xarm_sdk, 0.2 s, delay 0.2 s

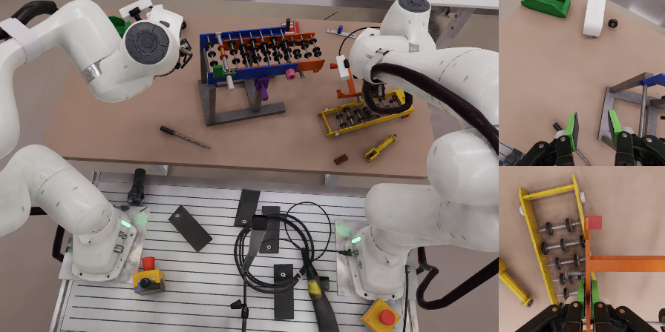R 409 -351 85, 1 1 -100, 99 16 1, 6. L 343 214 260, 55 15 -82, 52 -83 19, 38. Camera -258 -27 1010, 40 1 -92, 6 -100 1
right.set_servo_cartesian([409.3, -351.0, 85.4, 179.2, -0.2, 99.2])
right.set_gripper_position(59)
left.set_servo_cartesian([343.4, 214.1, 260.0, 166.7, -32.5, 39.3])
left.set_gripper_position(385)

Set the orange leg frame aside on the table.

right.set_servo_cartesian([489.7, -386.1, 53.4, 180.1, -0.1, 99.6])
right.set_gripper_position(0)
left.set_gripper_position(384)
